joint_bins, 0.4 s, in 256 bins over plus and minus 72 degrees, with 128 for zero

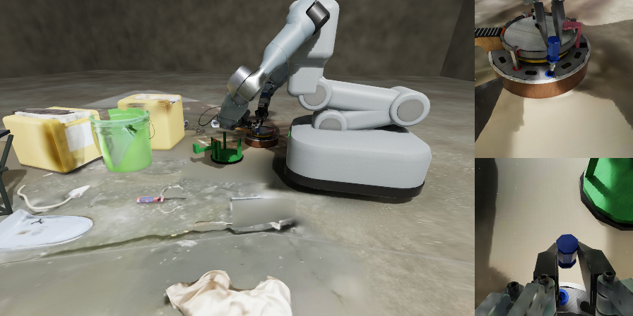R joints -68 17 -14 92 15 23 -38, 238 -252 157, 8 71 -70, 100 -3 9, 17. L joints 21 -59 61 -77 -32 -17 42, 261 -138 193, -30 -87 -38, -94 33 -1, 100. Camera 43 1275 603, 20 -89 -40, -98 -22 0

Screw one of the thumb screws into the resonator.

130 136 127 111 135 137 119 0 128 106 127 153 132 125 138 255
